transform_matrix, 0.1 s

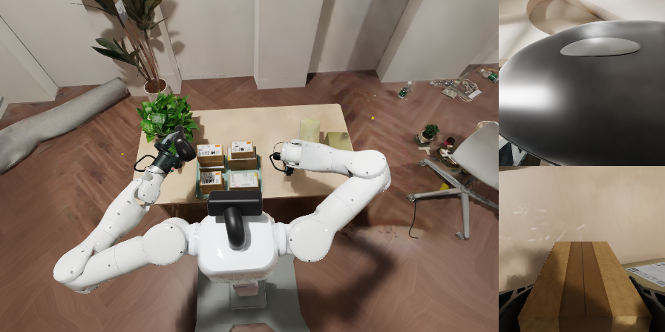R 456 -229 130, 36 -6 -93, 91 -18 37, 72. L 436 248 367, 90 -44 3, -17 -41 -89, 50. Camera -199 -46 1256, 49 1 -87, 0 -100 -2
right matrix: 0.193 0.911 0.365 0.456 0.981 -0.182 -0.065 -0.229 0.007 0.371 -0.929 0.130; gripper: 0.072
left matrix: -0.406 -0.171 0.898 0.436 -0.798 -0.412 -0.439 0.248 0.445 -0.895 0.030 0.367; gripper: 0.050

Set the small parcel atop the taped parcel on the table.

right matrix: 0.221 0.969 0.112 0.431 0.968 -0.204 -0.149 -0.245 -0.121 0.141 -0.983 0.130; gripper: 0.032
left matrix: -0.405 -0.170 0.898 0.436 -0.799 -0.413 -0.438 0.248 0.445 -0.895 0.031 0.367; gripper: 0.005
